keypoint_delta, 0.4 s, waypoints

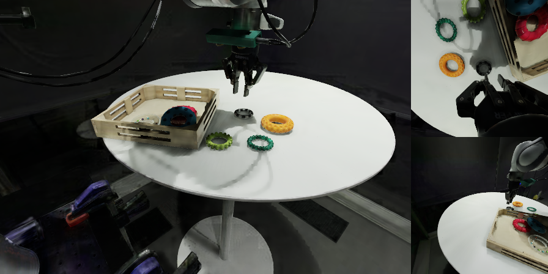R 105 218 616, -2 100 2, -77 -3 63, 34. Camera 291, -1 53 85, 100 2 0

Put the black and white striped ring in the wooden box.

R491496496503498495503501494
